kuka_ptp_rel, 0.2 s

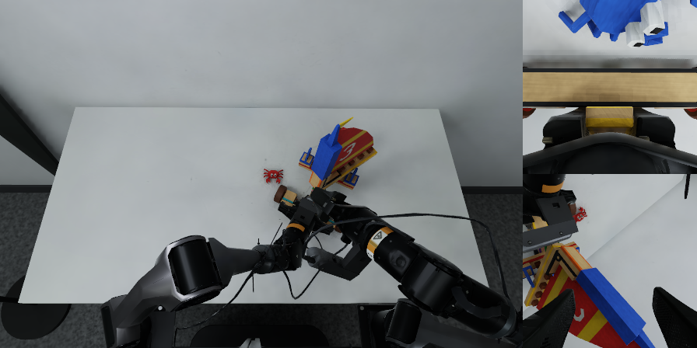R joints 63 52 -56 -33 54 -86, 206 -120 315, 70 40 -59, 11 76 64, 69. L joints -69 123 -68 -68 -38 40, 304 -134 47, 76 -40 -51, 46 89 -1, 31. Camera -4 14 884, 42 -1 -91, 1 -100 1

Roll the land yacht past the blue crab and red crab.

R: GRIP(68.9)
L: PTP_REL {A1 -0.05, A2 0.23, A3 0.24, A4 0.49, A5 -0.21, A6 -0.62}
L: GRIP(16.3)
